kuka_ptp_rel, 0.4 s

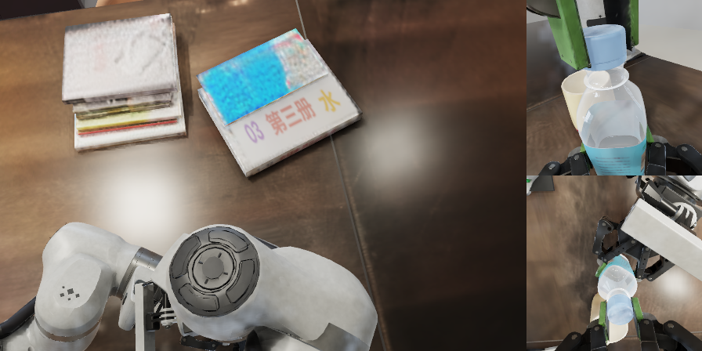R joints 45 -18 18 -150 8 133 -36, 182 62 186, 0 -1 -100, 100 9 0, 31. L joints -94 -72 124 -163 19 139 115, 177 54 75, -48 -84 -26, -87 49 0, 56. Camera 115 36 848, 39 -5 -92, -13 -99 0

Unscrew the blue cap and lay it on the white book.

R: PTP_REL {A1 0.89, A2 -2.53, A3 -1.11, A4 1.67, A5 -0.34, A6 -4.00, A7 -3.97}
R: GRIP(0.0)
L: PTP_REL {A1 0.01, A2 -0.02, A3 -0.06, A4 -0.06, A5 -0.02, A6 -0.03, A7 -0.03}
L: GRIP(16.7)
